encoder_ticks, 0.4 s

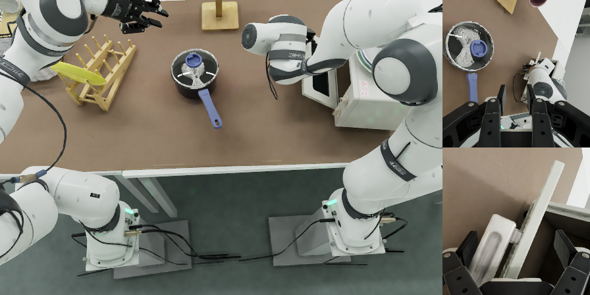R joints 4 11 26 -127 -64 114 41, 537 -304 92, 37 -67 -64, 33 -54 77, 87. L joints -19 -39 -3 -138 -45 127 -23, 420 167 381, 31 -66 -69, 29 -62 73, 32. Camera -234 23 988, 41 0 -91, -4 -100 -2
2092,2175,2348,607,1318,3342,2514,87,1835,1607,2011,474,1540,3493,1783,32

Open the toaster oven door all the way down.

2085,2227,2342,635,1311,3377,2532,86,1835,1607,2011,474,1540,3493,1783,32
